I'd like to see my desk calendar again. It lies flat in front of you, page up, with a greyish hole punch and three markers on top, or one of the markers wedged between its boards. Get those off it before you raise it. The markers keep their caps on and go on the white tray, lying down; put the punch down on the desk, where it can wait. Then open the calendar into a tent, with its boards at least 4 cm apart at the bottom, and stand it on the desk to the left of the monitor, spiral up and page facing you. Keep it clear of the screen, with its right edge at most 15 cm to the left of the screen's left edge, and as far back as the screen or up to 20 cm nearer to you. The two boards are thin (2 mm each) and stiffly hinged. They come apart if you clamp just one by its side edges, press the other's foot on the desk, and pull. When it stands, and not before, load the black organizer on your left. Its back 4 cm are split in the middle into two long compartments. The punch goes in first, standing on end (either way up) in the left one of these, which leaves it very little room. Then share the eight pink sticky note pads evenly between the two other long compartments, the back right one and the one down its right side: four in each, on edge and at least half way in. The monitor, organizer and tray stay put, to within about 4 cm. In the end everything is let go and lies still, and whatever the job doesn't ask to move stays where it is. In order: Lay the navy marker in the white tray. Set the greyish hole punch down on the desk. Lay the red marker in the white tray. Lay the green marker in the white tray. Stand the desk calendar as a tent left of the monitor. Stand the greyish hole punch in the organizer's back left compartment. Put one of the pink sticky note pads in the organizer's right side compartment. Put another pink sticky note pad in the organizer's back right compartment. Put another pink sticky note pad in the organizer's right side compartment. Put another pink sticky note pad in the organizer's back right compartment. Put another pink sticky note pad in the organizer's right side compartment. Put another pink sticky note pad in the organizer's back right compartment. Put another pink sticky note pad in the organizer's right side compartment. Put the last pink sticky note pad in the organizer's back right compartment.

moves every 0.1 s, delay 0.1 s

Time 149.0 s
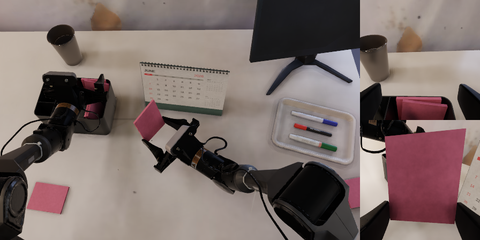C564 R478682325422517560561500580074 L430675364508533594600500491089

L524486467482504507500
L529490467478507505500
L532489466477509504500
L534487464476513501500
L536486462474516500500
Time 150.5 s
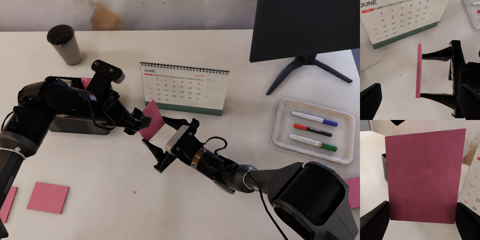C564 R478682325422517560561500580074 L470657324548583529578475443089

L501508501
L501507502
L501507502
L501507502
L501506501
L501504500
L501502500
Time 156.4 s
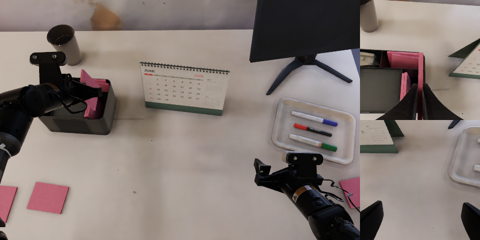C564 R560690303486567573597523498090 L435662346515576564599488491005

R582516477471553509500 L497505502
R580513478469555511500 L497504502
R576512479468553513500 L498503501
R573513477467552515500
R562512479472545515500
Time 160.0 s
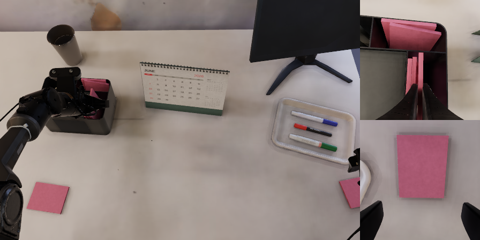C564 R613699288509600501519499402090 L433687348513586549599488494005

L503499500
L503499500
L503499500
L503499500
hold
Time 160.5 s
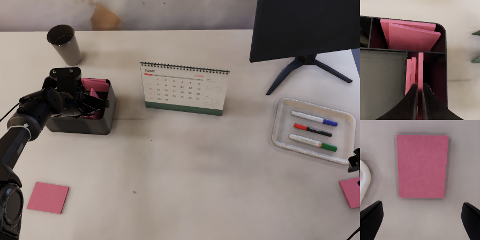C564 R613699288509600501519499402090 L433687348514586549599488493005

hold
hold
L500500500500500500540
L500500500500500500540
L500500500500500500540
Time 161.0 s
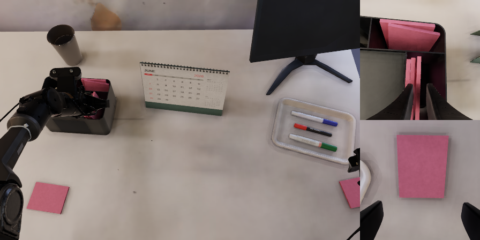C564 R613699288509600501519499402090 L433687348514586549599488493016

L500499500500500500540
L500500500500500500540
L500500500500500500524
L500500500500500500508
hold
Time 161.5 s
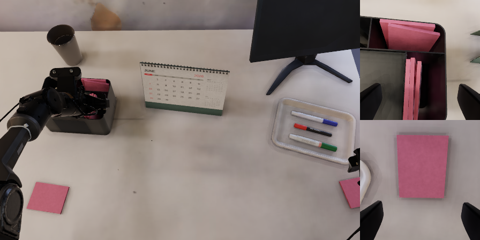C564 R613699288509600501519499402090 L433687348514586549599488493089

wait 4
L499493498
L499486495
L492476486499496499500
L486467478497492499500
L466479463494477497500
L450494451491465495500
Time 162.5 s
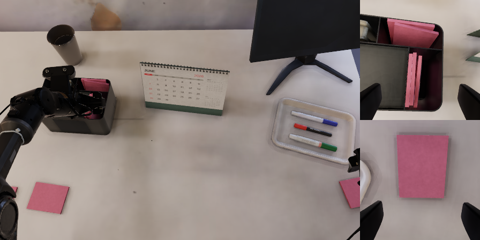C564 R613699288509600501519499402090 L431681344513586549599486499090

L442511439486457493500
L442520432482454491500
L448526428478455489500
L453528427476456487500
L459530425474456483500
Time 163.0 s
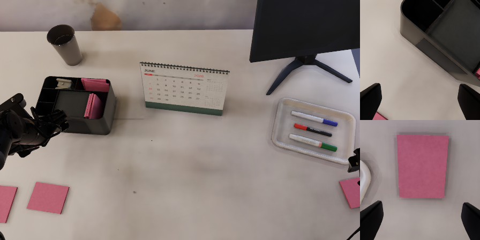C564 R613699288509600501519499402090 L408685321498595532579482558090

L462531425473454480500
L469529433474458479500
L477527441476461479500
L487519457482471483500
L493512471488479487500
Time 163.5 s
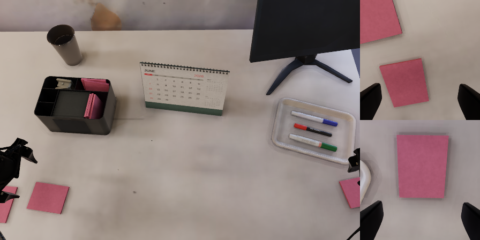C564 R613699288509600501519499402090 L393695297509599504533493594090

L498505485493489493500
L501501493496495496500
L502499496497497497500
L502499496498498498500
L502500496498498498500
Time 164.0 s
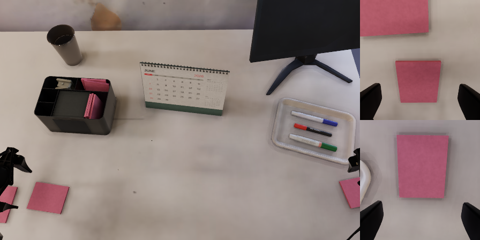C564 R613699288509600501519499402090 L390698290518598498517499599090

L502500496498498498500
L502500497498499498500
L501500498
hold
hold
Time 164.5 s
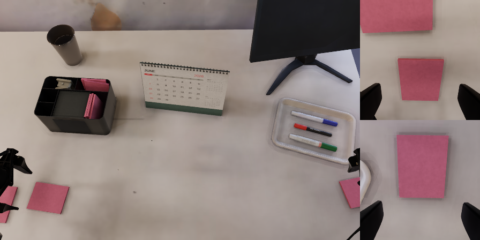C564 R613699288509600501519499402090 L391698289520598496516501599090

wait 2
R500506500 L501506500
R501512501 L502511500
R502523501 L503524500
R502533501 L504535500
R502532500 L503534501
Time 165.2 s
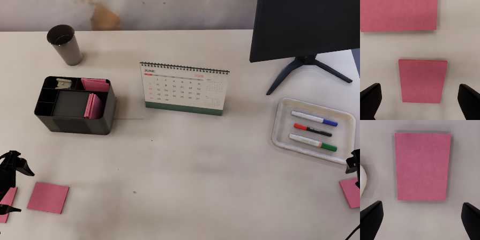C564 R613704289508600500519498402090 L392702289521598495514502599090

R502527500 L503528502
R503520500 L502521503
R503516500 L502517502
R502512499 L502514501
R502510499 L502512501
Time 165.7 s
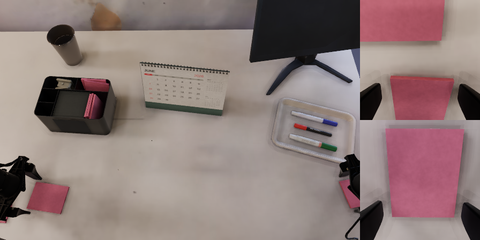C564 R613713289507600500519499402090 L392712289521598495513502599090

R501507498 L502508501
R501505498 L502505501
R500504497 L502503500
R500504497 L502502500
R500504497 L502502500
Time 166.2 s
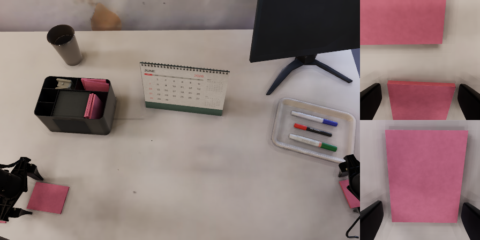C564 R614714289508600501519499402090 L392714289520598496513502599090

R500504497 L502502500
R499503497 L501502500
R499503496
R498503496
R498503496
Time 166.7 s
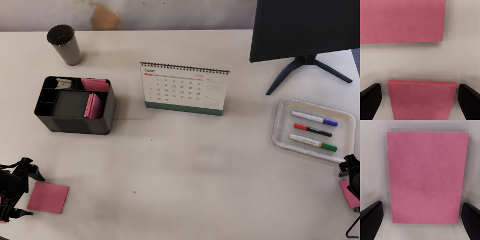C564 R614714290509600501519500402090 L393714289521598495515502599090

R498503496
R498503496
R498503496
R498503496499500500475 L500500501500499500475
R498503496499500500475 L500500500500499500475
R498503495498500500486 L500500499499500500487
R498503496498499501490 L500500499499500500490
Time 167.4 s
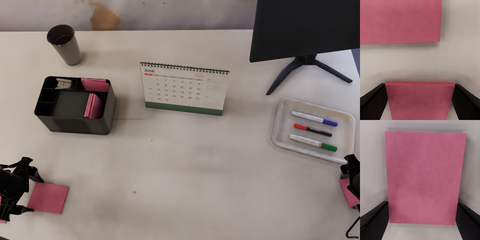C564 R614714290510600502518500402075 L393714289520598496515501599075

R498503496498499501490 L500500499499500499490
R498503496498499501490 L500500499499500500490
R498503496
R498503496
R498503496
R498503496
R498503496
R498503496
R498503496
R498503496
R498503496
R498503496
R498503496
R498503496
R498503496
R498496496 L500492500
R498490496 L500485500
R492478500503493498490 L501471502506506507490
R487466504506486495490 L501457505513512513490
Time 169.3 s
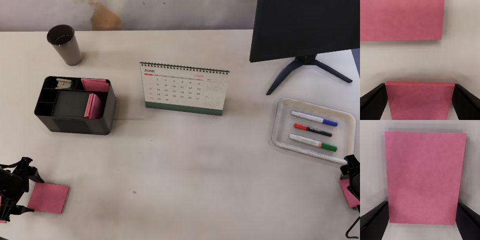C564 R614714289509600501519499402075 L393713289519598496515501599075

R477454514515472489490 L502443509522521525490
R469447521521462485490 L504435510528528533490
R459444525526454480490 L504426513534533541490
R454442529530451477490 L502420517538534546490
R446449531533451478490 L507417523538535548490
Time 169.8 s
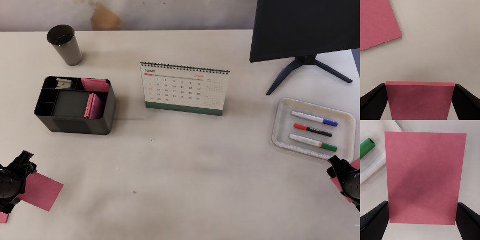C564 R601697291520594526561509421075 L396688292485594531548479585075

R439456531533452481490 L512417528537534548490
R430468530530454487490 L526429544535535541490
R424475529528455491490 L539441557533537534490
R421478528525458495490 L548452566531536525490
R419478527523460498490 L552456568529533519490
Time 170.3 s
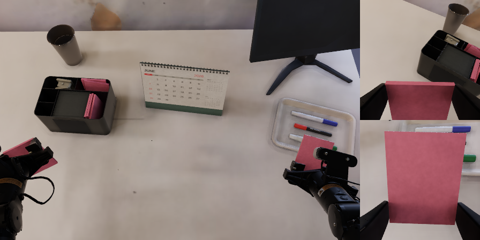C564 R574689300504575566598511482075 L406662308474551582592487537075

R418478526520463500490 L551461567526529515490
R417479525518465500490 L549463566525527512490
R417480524517468502490 L537470565518520508490
R416477526518471503490 L528476564511514504490
R414476527519474506490 L517484562504508501490
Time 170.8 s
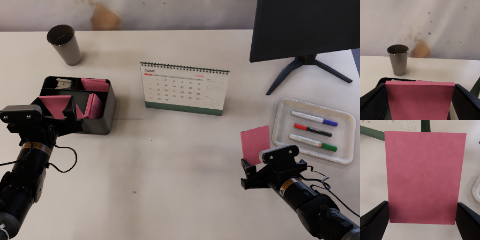C564 R542689308469563571593508535075 L425654336502525597600498498075

R413473527520476508490 L511490561501505501490
R414473527520479511490 L508494560500503501490
R414473526520480512490 L506497559499502501490
R413473524521481514490 L504507547498501501490
R412472523521482516490 L502515535496501501490
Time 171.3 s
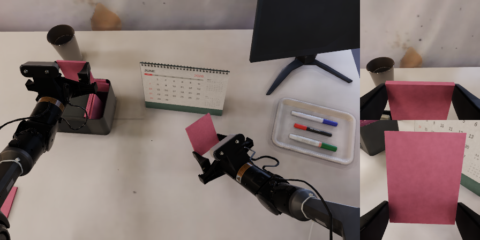C564 R510688317442547566577505564075 L429655360508528596600498492075

R420472520520484517490 L502516521496500501490
R428472518520487517490 L501513512497500501490
R446473513516491514490 L501503506
R461473510514494512490 L499495504
R477474507510496509490 L499491504
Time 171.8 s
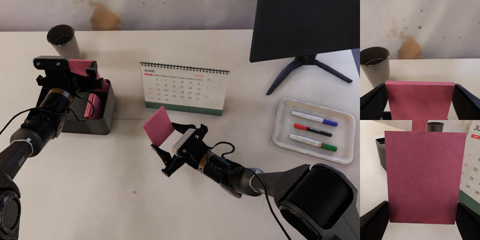C564 R484688323425527560563503577075 L430664367508535593600498492075

R486475505508498507490 L499490504
R491476505506499506490 L499490504
R492476505506500505490 L499490504
R493476505506500505490 L499491503
R493477505506500505490 L499494502
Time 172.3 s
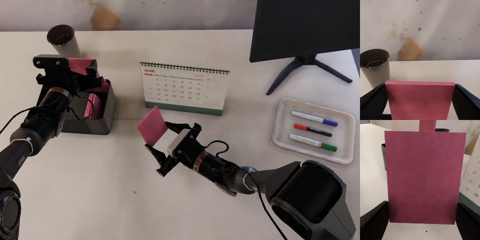C564 R479687323422522559560501580075 L430663367508534594600499492075

R494480504505500505490 L499496500
R496485502503500503490 L500498500
R499490501
R500495501
hold
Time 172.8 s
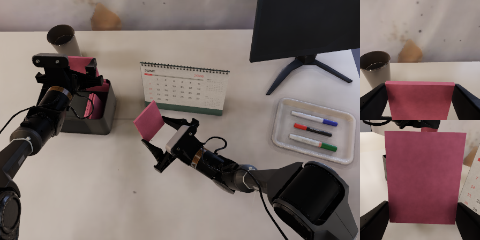C564 R478681324421516559560500580075 L430663368508533594600499492075

hold
hold
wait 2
L500505500
L500511500
L500517500
